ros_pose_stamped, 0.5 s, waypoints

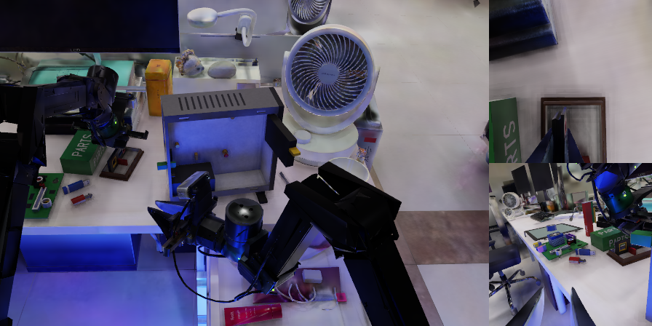R 326 142 97, 36 93 2, 92 -35 -18, 21. L 575 298 37, 48 -4 -88, -8 -100 0, 9. Camera -246 -40 699, 77 4 -64, 9 -99 5
right_pose: {position: {x: 0.3264, y: 0.1421, z: 0.0970}, orientation: {x: -0.611, y: -0.342, z: -0.551, w: 0.454}}
right_gripper: {position: 0.0209}
left_pose: {position: {x: 0.5749, y: 0.2982, z: 0.0368}, orientation: {x: 0.968, y: -0.040, z: 0.246, w: 0.010}}
left_gripper: {position: 0.0094}

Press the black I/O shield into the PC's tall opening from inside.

right_pose: {position: {x: 0.3267, y: 0.1425, z: 0.0964}, orientation: {x: -0.611, y: -0.341, z: -0.550, w: 0.456}}
right_gripper: {position: 0.0198}
left_pose: {position: {x: 0.5537, y: 0.2898, z: 0.0744}, orientation: {x: 0.971, y: -0.038, z: 0.233, w: 0.042}}
left_gripper: {position: 0.0000}
